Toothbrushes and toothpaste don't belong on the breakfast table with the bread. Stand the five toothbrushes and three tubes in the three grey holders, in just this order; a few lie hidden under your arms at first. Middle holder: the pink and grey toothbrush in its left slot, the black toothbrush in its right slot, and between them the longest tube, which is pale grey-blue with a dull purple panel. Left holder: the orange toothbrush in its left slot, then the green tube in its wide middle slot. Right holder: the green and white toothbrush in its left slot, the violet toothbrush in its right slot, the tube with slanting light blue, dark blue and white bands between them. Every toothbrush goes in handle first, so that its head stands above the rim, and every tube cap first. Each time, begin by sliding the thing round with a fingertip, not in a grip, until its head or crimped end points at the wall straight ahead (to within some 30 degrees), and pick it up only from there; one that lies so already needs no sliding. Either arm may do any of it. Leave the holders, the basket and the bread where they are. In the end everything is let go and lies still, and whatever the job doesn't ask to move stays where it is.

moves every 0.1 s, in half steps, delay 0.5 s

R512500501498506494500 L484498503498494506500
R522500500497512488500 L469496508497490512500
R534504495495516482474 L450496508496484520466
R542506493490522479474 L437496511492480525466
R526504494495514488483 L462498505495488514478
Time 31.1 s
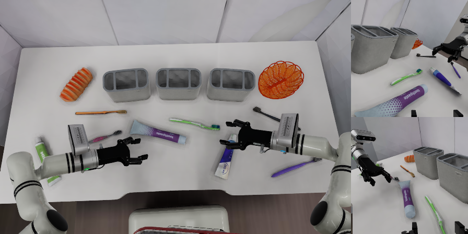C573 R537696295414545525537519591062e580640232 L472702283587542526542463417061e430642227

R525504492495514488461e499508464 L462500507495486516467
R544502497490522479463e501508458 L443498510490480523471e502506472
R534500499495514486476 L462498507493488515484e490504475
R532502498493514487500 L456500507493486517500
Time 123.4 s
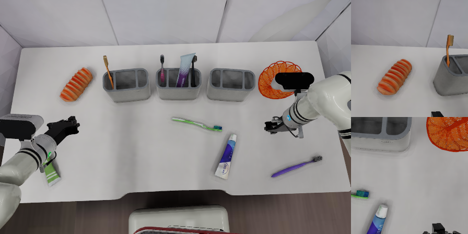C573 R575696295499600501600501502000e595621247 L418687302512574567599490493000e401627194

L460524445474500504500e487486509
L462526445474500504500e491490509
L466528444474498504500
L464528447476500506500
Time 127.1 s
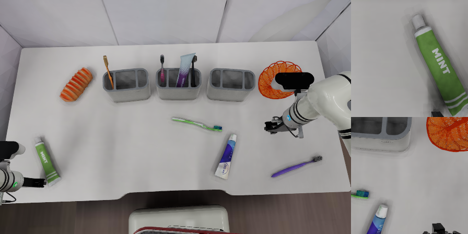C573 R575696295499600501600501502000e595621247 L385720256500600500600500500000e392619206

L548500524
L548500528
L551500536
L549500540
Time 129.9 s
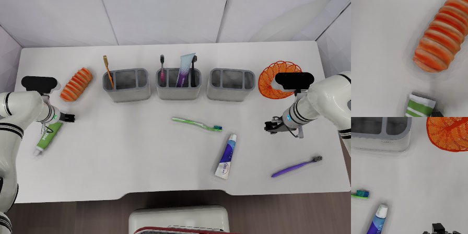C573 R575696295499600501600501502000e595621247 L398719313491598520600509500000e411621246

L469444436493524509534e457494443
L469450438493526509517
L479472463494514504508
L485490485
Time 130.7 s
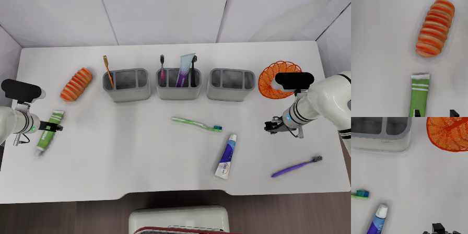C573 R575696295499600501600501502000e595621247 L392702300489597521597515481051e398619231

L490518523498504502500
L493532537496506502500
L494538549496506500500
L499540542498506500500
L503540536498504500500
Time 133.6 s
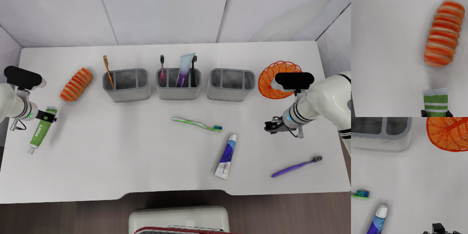C573 R575696295499600501600501502000e595621247 L389706310489598517596515475030e403616244

hold
L508480505508500497490
L517460509516500495490
L521440510523500492490
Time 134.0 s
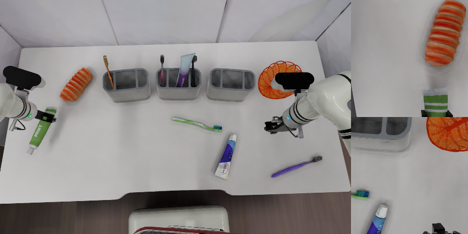C573 R575696295499600501600501502000e595621247 L389706310489598517596515475030e403616243

L525428510529498490490
L533426515531498488490
L539432517531500488490
L548434524533500487490
L550438526533500487490
L556444528533500487490e519540456
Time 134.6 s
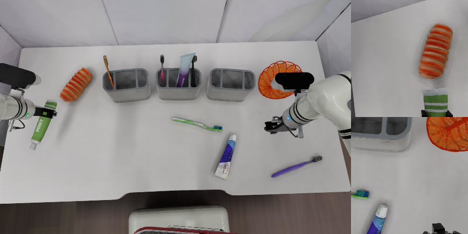C573 R575696295499600501600501502000e595621247 L394695314494595531596514477030e398616235

L560448527533500487490e529546462
L566454529533500485490
L567456533533500485490
L565462533531500488490
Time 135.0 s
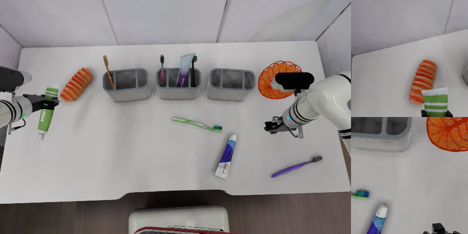C573 R575696295499600501600501502000e595621247 L403680319502585553597510480030e395619223

L563468531529500488490
L548480520521500490490
L548480522521500490490
L556476530525500490490
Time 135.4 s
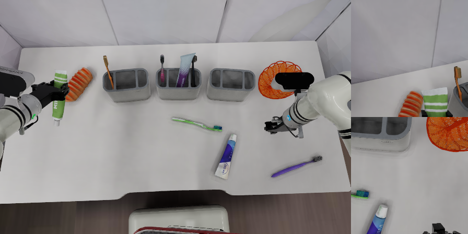C573 R575696295499600501600501502000e595621247 L415668325509569572598507481030e400627216

L552480524521500490490e555534490
L552486524521500490490e557532490
L558486530527500488490
L554488524521500488490
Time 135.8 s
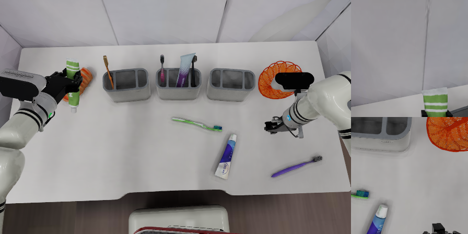C573 R575696295499600501600501502000e595621247 L426662331513553584598504482030e408634212

L546488523519498490490
L548490524521500492490
L550492522519500490490e522508504
L531492516513500493490
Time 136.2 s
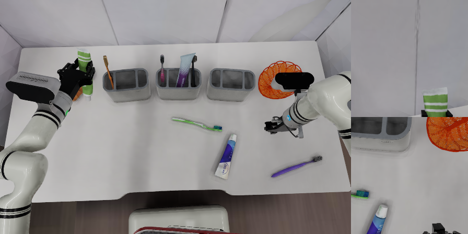C573 R575696295499600501600501502000e595621247 L436658337516538591598502482030e418640210

L529490514512502497490
L525494514512500497490
L527494512510500497490
L523494508508500497490
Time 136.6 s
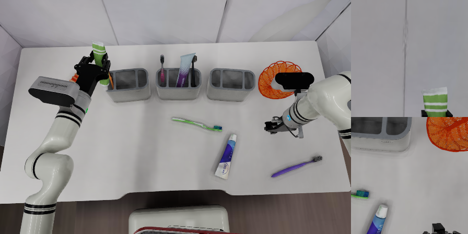C573 R575696295499600501600501502000e595621247 L447656342518522596598497483030e426644210

L519494507506500496490
L517496507506502496490
L517496507506502498490
L512496505
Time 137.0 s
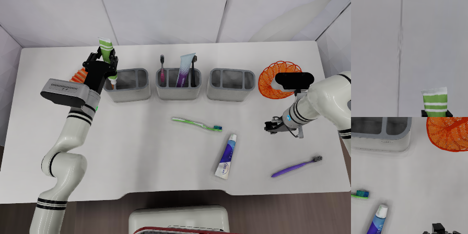C573 R575696295499600501600501502000e595621247 L451655345518515597598497482030e427644211

L512494505506500498490
L510496505
L508498501
L506496502
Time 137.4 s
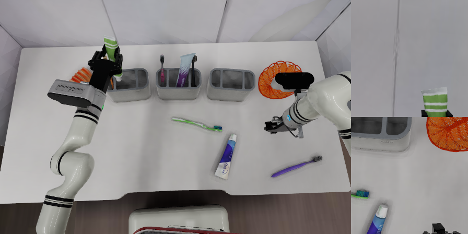C573 R575696295499600501600501502000e595621247 L454655346519511598598496482030e429645212

L506496502
L506496500
L504498500
hold
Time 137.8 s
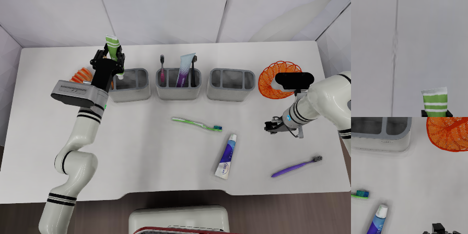C573 R575696295499600501600501502000e595621247 L455655347519508598598496482030e429645213

hold
hold
L500516500500500502490
L500532500500500504490
L500552498
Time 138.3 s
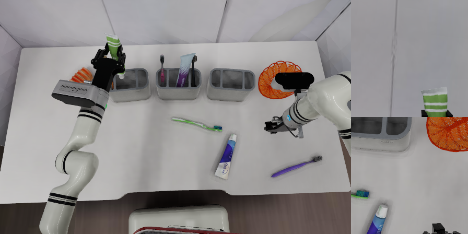C573 R575696295499600501600501502000e595621247 L455654347519508598598496481030e430645213

L498562498
L496544498
L496540500
L498554500
L498570498e493492537
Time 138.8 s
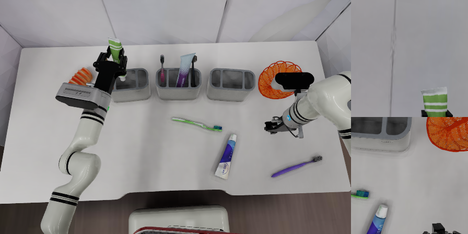C573 R575696295499600501600501502000e595621247 L456661347519508598598497481030e429644214

L498558500e497490544
L496558502
L498544502
L508526503
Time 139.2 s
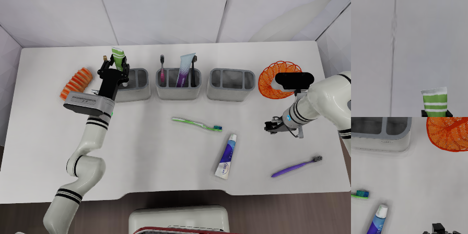C573 R575696295499600501600501502000e595621247 L456671346519508598598497482029e428644217

L510510503502502500520
L508502501500502502520
L504498500500502500517
hold
